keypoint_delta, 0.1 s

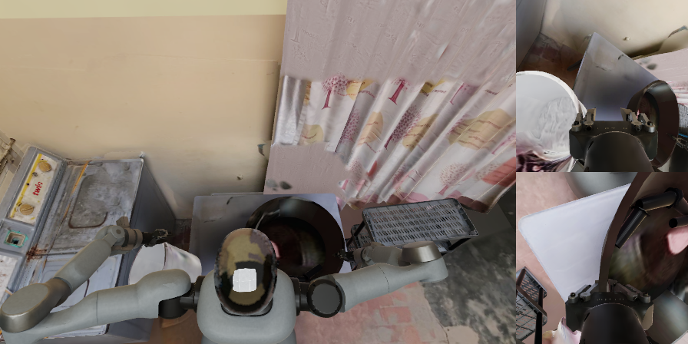R 433 1482 484, -35 89 30, -86 -43 28, 13. L -372 1245 484, 48 81 34, 77 -58 29, 51. Camera 1560, 2 83 56, 100 -2 0

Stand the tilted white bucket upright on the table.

R501500499491496504513508497 L458500473498503503491504495
